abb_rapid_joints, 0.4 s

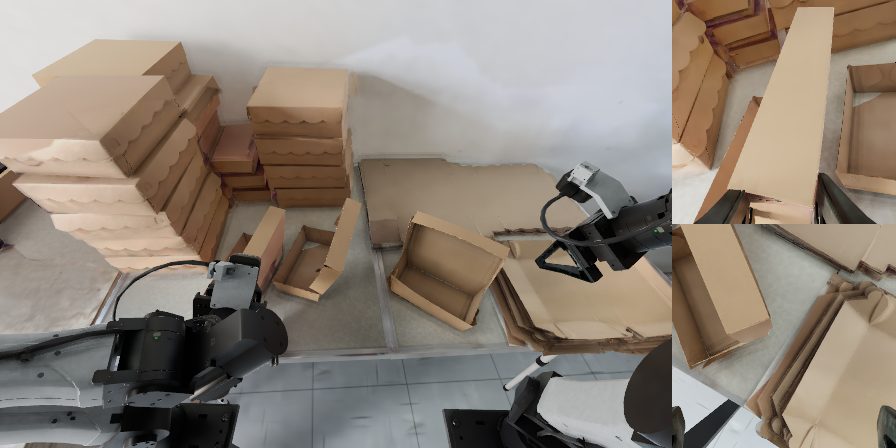R joints -39 71 70 -80 -28 -70, 216 -346 211, 40 28 -87, 56 -83 -1, 95. L joints -72 48 19 -30 -68 -40, 197 169 141, 94 9 -32, 1 -97 -26, 32. Camera -82 -12 572, 69 4 -72, 3 -100 -3
T_ROB_R: MoveAbsJ [-38.8,71.0,69.9,-80.2,-28.0,-70.2], vmax, fine, tool0;
T_ROB_R: g_MoveTo 94.6;
T_ROB_L: MoveAbsJ [-72.2,48.1,19.5,-29.5,-68.0,-40.4], vmax, fine, tool0;
T_ROB_L: g_MoveTo 31.6;

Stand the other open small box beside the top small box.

T_ROB_R: g_MoveTo 93.9;
T_ROB_L: MoveAbsJ [-72.3,49.8,20.1,-30.8,-69.3,-41.6], vmax, fine, tool0;
T_ROB_L: g_MoveTo 29.2;
